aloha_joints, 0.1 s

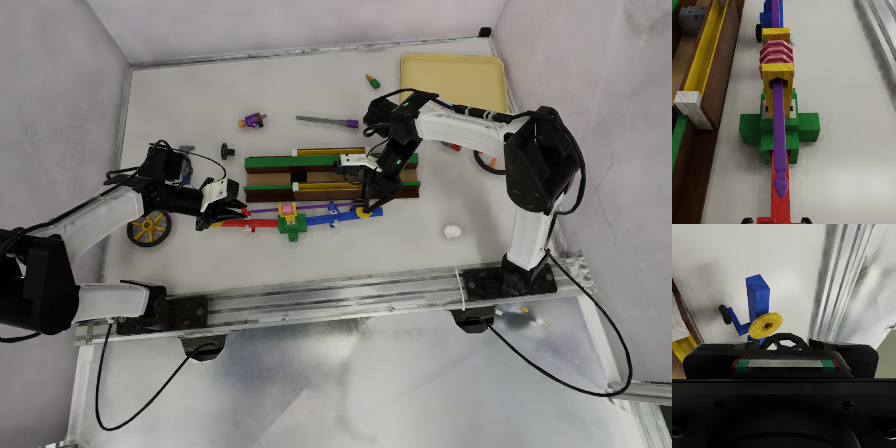R joints 40 111 82 -63 -43 -41, 194 -85 114, -47 50 -73, -84 0 54, 45. L joints -17 79 38 -30 54 66, 198 198 115, -5 -83 -56, -100 6 1, 20. Camera -145 5 885, 36 -2 -93, -9 -100 -2
[-0.301, 1.376, 0.658, -0.526, 0.943, 1.159, 0.21, 0.705, 1.946, 1.439, -1.102, -0.747, -0.721, 0.48]

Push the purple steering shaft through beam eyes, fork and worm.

[-0.301, 1.377, 0.658, -0.526, 0.943, 1.159, 0.00, 0.703, 1.940, 1.431, -1.107, -0.755, -0.720, 0.01]
